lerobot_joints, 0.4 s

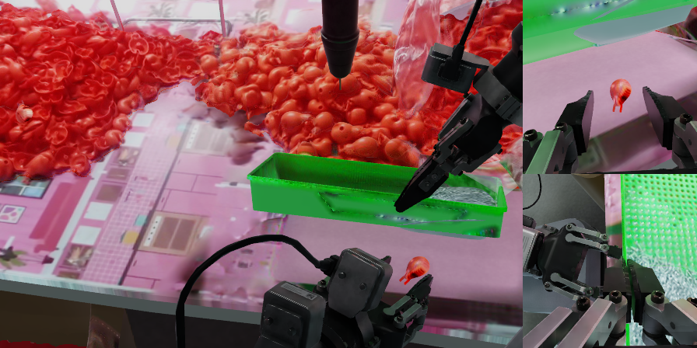R joints -132 -58 65 58 81 -4 -84, 503 -166 99, -33 58 -75, 92 2 -39, 5. L joints 46 -84 34 -102 -32 25 -51, 490 -172 13, 87 -32 -37, -34 -94 0, 41. Camera -83 -221 708, 68 22 -70, 24 -97 -7
{"right_j1.pos": -132.0, "right_j2.pos": -57.9, "right_j3.pos": 64.6, "right_j4.pos": 58.3, "right_j5.pos": 81.3, "right_j6.pos": -4.0, "right_j7.pos": -84.5, "right_grip.pos": 5, "left_j1.pos": 46.1, "left_j2.pos": -83.9, "left_j3.pos": 34.1, "left_j4.pos": -101.6, "left_j5.pos": -32.4, "left_j6.pos": 25.4, "left_j7.pos": -50.9, "left_grip.pos": 41}

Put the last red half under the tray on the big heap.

{"right_j1.pos": -132.0, "right_j2.pos": -57.9, "right_j3.pos": 64.6, "right_j4.pos": 58.3, "right_j5.pos": 81.3, "right_j6.pos": -4.0, "right_j7.pos": -84.5, "right_grip.pos": 0, "left_j1.pos": 41.9, "left_j2.pos": -84.7, "left_j3.pos": 36.1, "left_j4.pos": -97.7, "left_j5.pos": -36.0, "left_j6.pos": 23.0, "left_j7.pos": -52.6, "left_grip.pos": 42}
